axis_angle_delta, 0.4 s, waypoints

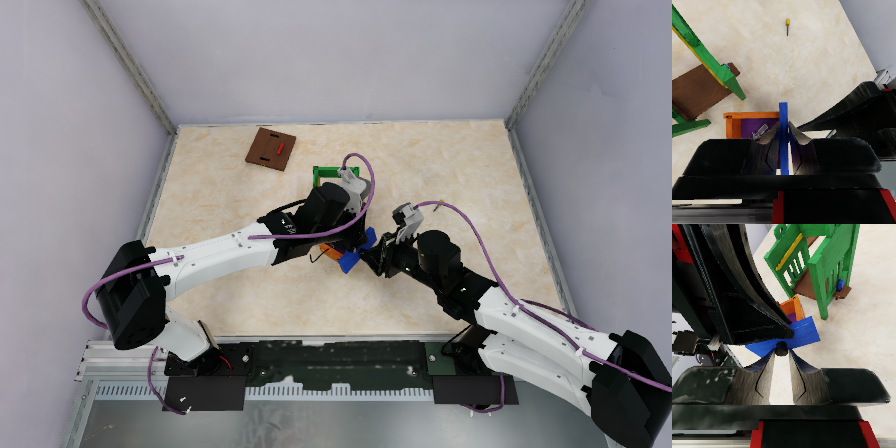R 213 -72 142, 63 70 -33, 55 -70 -46, 21. L 250 -60 153, 45 -65 -61, -62 -72 31, 13. Camera -108 -19 862, 48 3 -88, 0 -100 -3

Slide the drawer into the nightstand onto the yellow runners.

right position: 0.1 -0.2 -0.4; rotation: 0.64 0.70 -0.30 23.9; gripper: 1.7
left position: 0.3 0.3 0.0; rotation: 0.64 -0.27 0.72 0.2; gripper: 0.1
